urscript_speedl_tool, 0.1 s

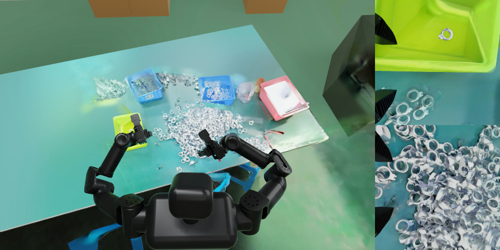R 84 1227 512, -24 90 37, 82 -1 57, 65. L -308 1204 595, -13 92 38, 94 -1 33, 66. Camera 1307, -2 87 49, 100 2 0

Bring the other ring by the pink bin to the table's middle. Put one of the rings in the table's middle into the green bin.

speedl(in_tool([-0.002, 0.102, 0.003, -0.05, -0.04, 0.18]), a=5) # right
rq_move(76) # right
speedl(in_tool([-0.078, 0.045, -0.038, 0.01, 0.04, 0.03]), a=5) # left
rq_move(77) # left
